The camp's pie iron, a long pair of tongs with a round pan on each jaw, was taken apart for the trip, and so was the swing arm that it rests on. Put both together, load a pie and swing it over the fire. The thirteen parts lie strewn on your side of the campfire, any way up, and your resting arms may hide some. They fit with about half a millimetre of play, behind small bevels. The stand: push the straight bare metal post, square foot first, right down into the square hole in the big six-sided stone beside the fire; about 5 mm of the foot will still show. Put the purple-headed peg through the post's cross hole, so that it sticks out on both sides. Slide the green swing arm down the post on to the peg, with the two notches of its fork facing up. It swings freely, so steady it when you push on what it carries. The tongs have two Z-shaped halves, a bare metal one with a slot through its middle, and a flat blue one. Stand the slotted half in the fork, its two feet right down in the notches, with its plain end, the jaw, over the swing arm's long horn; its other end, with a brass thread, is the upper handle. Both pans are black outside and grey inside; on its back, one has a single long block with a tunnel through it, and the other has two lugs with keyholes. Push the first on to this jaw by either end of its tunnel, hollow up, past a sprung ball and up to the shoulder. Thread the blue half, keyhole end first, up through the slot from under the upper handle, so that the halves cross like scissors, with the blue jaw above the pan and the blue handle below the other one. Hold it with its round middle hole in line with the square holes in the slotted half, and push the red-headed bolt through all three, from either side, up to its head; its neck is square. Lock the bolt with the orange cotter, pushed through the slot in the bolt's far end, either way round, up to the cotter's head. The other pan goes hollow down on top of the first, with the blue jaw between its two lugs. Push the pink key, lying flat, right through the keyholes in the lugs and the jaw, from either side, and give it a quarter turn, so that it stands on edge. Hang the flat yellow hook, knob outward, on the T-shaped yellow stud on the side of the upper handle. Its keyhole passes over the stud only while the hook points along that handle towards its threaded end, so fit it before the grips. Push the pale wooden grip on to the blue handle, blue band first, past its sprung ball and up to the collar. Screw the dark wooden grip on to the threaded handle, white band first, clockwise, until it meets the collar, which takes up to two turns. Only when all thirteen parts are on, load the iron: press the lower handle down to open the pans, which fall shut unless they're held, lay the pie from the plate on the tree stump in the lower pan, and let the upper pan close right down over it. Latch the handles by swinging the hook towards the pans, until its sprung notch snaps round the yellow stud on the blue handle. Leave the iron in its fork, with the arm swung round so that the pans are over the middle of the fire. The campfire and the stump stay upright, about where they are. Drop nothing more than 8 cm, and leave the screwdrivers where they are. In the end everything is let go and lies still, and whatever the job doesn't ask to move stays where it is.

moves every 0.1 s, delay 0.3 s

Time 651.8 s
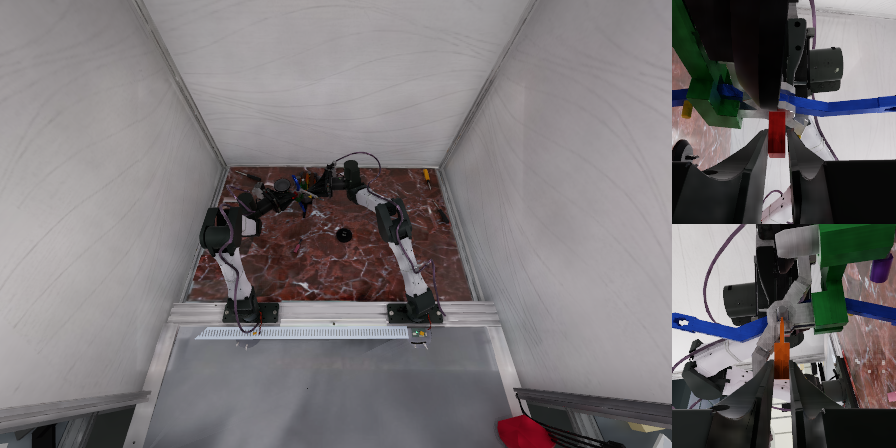C559 R476703418400508502507599490010 L462703412573502568493401510011

R497500501 L500509501497500500490
R497500501 L500509501497499500490
R497501501 L500509501497499500490
R497500501 L500509500497500500490
R498500501 L499509500497500500490
R498500501 L499509500497500500490
R498501501 L500509500497500500490
R498500500 L500509500497500500490
L500509500497500500490
L500509500497500500490
L500509500497500500490
L500509500497500500490
L500509500497500500490
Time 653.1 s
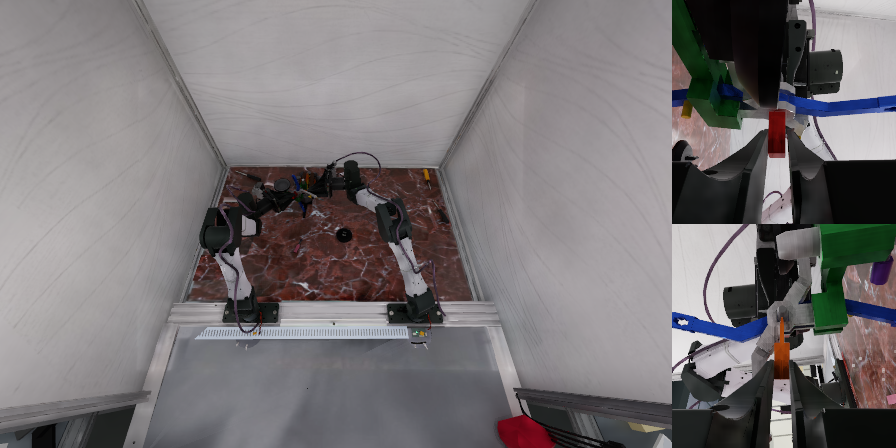C559 R476703418400508503507599490010 L462703412573502568493401510011

L500509500497500500490
L500509500497500500490
R499500499 L500509500497500500490
R498500499 L500509500497500500490
R497501498 L500509500497500500490
R496500497500499500490 L501509500497500500490
R496501498 L501509500497500500490
R496501498 L500509500497500500490
R496501498 L501509500497500500490
R496500498 L501509500497500500490
R496501498 L501509500497500500490
R496501498 L501509500497500500490
R496501498 L501509500497500500490
R496501498 L501509500497500500490
R496501498 L501509500
R496501498 L501509500497500500490
R496501497 L501509500497500500490
R497501496500498500490 L501509500497500500490
R497501495 L501509499497500500490
R497501494501497500490 L501509500497500500490
R497501494501497500490 L501509500497500500490
R497501494500497500490 L501509500497500500490
R497501494500497500490 L501509500497500500490
R497501494500497500490 L501509500497500500490
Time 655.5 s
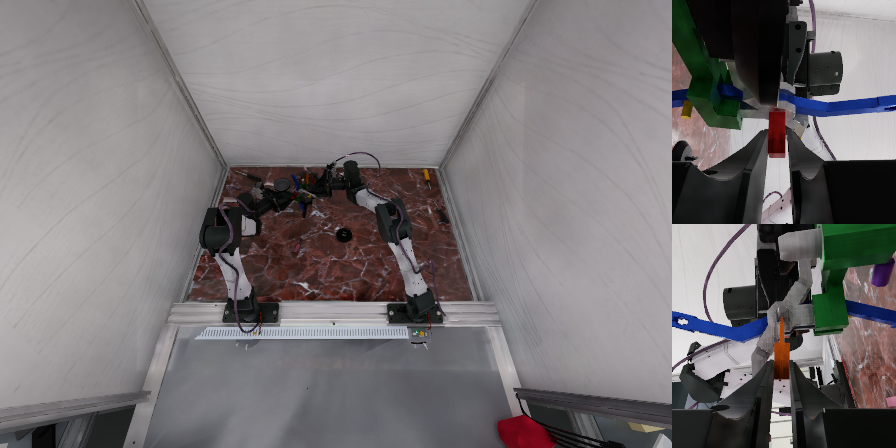C559 R476703418400508503507599491010 L461703412573502568493401510011

R497501494500497500490 L501509500497500500490
R497500494500497500490 L501509500497500500490
R497501495499497500490 L501509500497500500490
R497501495499497500490 L501509500497500500490
R498500493499496500490 L501509500497500500490
R498500492500495501490 L501509500
R498500490500494501490 L501509500497500500490
R498500489500493501490 L501509500497500500490
R499500488500493501490 L501509500497500500490
R500500488500493501490 L501509500497500500490
R502500489500492501490 L501509500
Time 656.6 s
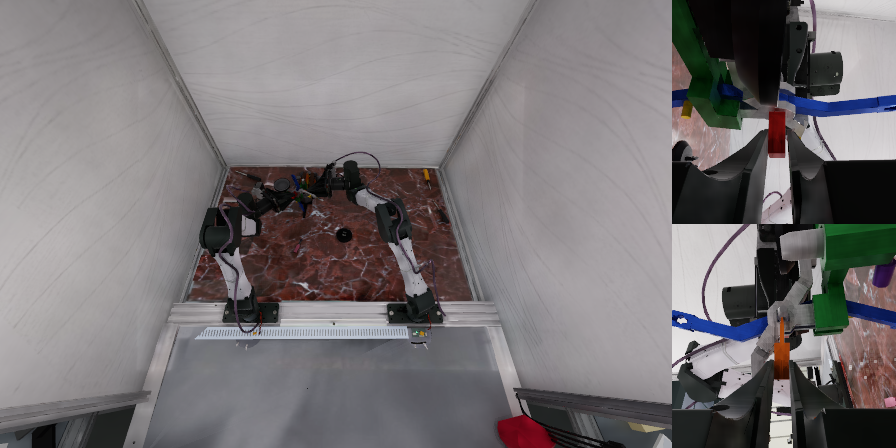C559 R475703417400507503507599492010 L461703412573502568493401510011

R503500489500492501490 L501509500
R503500489500492501490 L501509500497500500490
R503500489500492501490 L501509500
R503500489499492501490 L501509500
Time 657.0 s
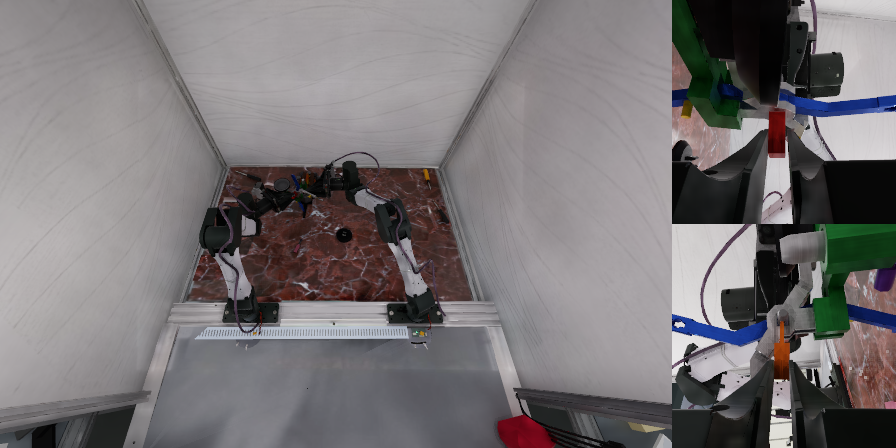C559 R474703418400508504507599493010 L461703412573502568493401510011

R503500489499492501490 L501509500
R503500489499492501490 L501509500
R503499489499492501490 L501509500
R503499489499492501490 L501509500
R503499490499493501490 L501509500
R502500490499493501490 L501509500
R501500491500494501490 L501509500
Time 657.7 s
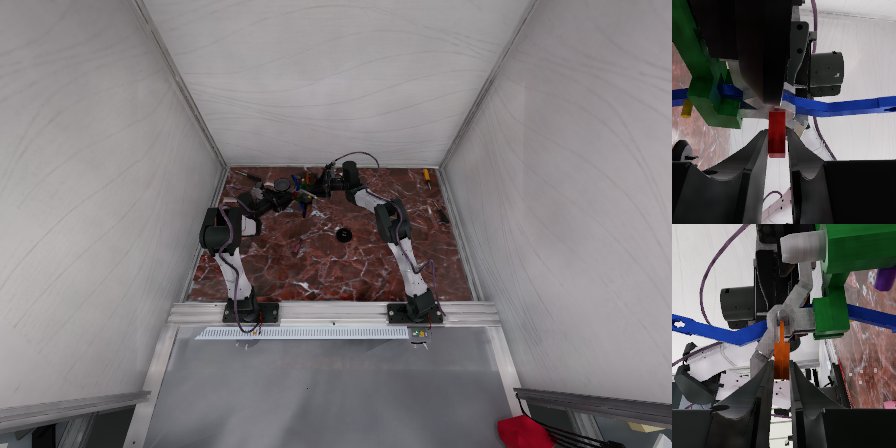C559 R475703417400508504507599493010 L461703412573502568493401510011

R500501492500495501490 L501509500
R498502493499496500490 L501509500
R497503493499497500490 L501509500
R497503493499497500490 L501509500
